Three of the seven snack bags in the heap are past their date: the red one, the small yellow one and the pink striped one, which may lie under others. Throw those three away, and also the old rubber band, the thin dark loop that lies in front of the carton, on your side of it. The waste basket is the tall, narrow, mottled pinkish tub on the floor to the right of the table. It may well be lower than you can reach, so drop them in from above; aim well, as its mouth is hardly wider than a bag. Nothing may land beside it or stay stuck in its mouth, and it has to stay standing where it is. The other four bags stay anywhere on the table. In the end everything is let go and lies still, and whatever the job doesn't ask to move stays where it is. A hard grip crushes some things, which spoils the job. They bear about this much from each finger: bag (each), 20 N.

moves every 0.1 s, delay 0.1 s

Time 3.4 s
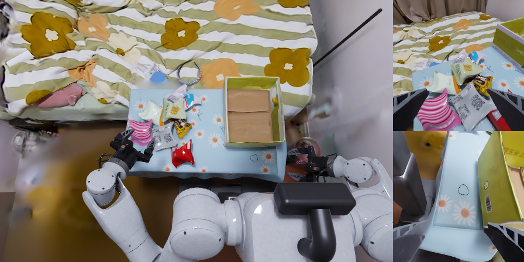C576 R596740272440578514495478597079e649668188 L449710298530559575591505460079e474685185

R460507503504485501500e498524523
R458506503505484500500e498524526
R459506503506482499500e498523529
R459505501506481498500e499522532
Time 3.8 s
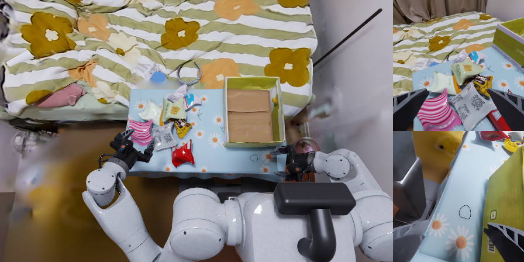C576 R580744272438578505473473592079e648678197 L449710298530559575591505460079e474685185

R462505501507480497500e499520535
R464505500509479496500e498518536
R469506500510478494500e498515538
R473506499510478493500e498512540
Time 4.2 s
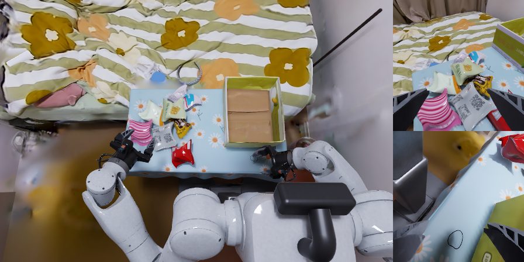C576 R565747272442582496446466577079e648685211 L449710298530559575591505460079e474685185

R478507500511478492500e498509540
R484508501512478490500e498506540
R490508502512479489500e499503540
R495508504512479489500e499500539
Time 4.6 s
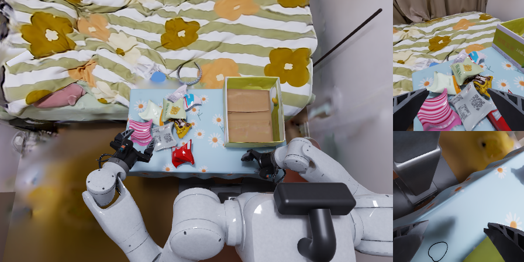C576 R557750271456589493421465551079e647688226 L449710298530559575591505460079e474685185

R500509506513480489500e500497537
R504509508513481488500e500494535
R509508509513482488500e500493533
R510507512513484489500e500491530
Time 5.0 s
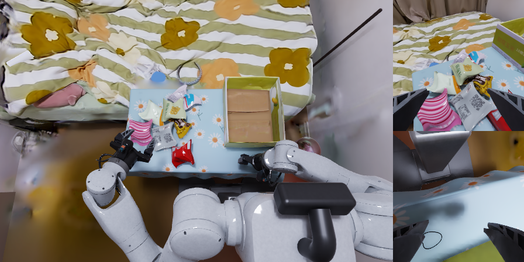C576 R558754273473596500406473521079e647687241 L449710298530559575591505460079e474685185

R513506512512485488500e500490528
R514505513511487489500e500490525
R514504514510488490500e500490521
R514503513509490491500e501490518
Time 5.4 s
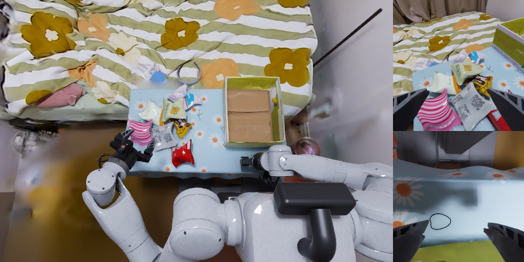C576 R563757278487598512401487497079e647684251 L449710298530559575591505460079e474685185

R512502512508492493500e501491515
R511501510506493494500e501492512
R509501508504495495500e500494509
R505500506503498497500e500497505
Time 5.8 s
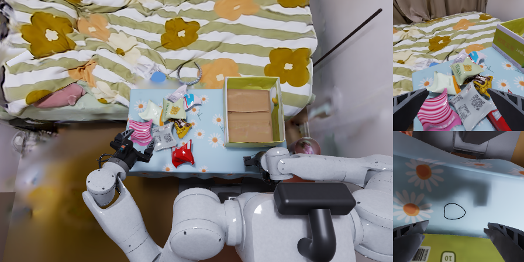C576 R568758281495598520401498485079e648681256 L449710298530559575591505460079e474685185

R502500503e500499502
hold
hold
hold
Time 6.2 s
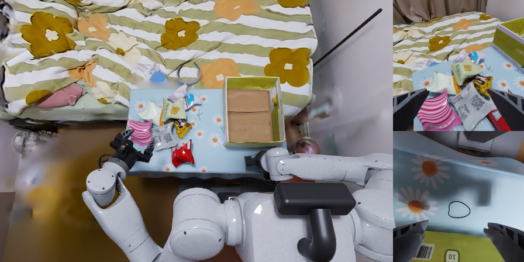C576 R569758282496598522401500484079e647680258 L449710298530559575591505460079e474685185

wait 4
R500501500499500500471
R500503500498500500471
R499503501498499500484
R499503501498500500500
